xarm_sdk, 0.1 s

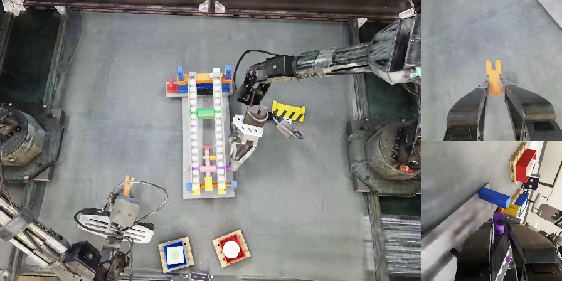R -47 -71 67, -79 18 -58, -59 -4 80, 12. L -124 181 58, 82 3 -58, -18 -94 -30, 12. Camera -209 -11 784, 29 0 -96, 3 -100 1
right.set_servo_cartesian([-47.2, -71.0, 67.0, 125.8, 7.7, -97.1])
right.set_gripper_position(141)
left.set_servo_cartesian([-123.6, 181.3, 58.4, -152.3, -49.4, -32.8])
left.set_gripper_position(138)

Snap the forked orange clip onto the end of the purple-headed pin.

right.set_servo_cartesian([-47.0, -71.1, 67.1, 125.8, 7.7, -97.2])
right.set_gripper_position(0)
left.set_servo_cartesian([-121.5, 175.2, 62.1, -146.6, -41.7, -42.5])
left.set_gripper_position(0)
